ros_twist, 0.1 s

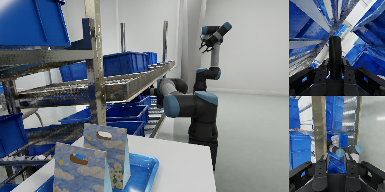R 21 -240 334, 69 0 -72, -72 0 -69, 32. L 613 -105 -68, 99 -12 -7, -13 -61 -78, 24. Camera 59 1494 346, 28 -92 -26, -96 -29 0

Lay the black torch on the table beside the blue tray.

right_twist: {linear: {x: 0.000, y: 0.000, z: 0.000}, angular: {x: 0.00, y: 0.00, z: 0.00}}
right_gripper: {position: 0.031}
left_twist: {linear: {x: -0.215, y: 0.137, z: -0.024}, angular: {x: 0.49, y: 0.34, z: -0.16}}
left_gripper: {position: 0.000}
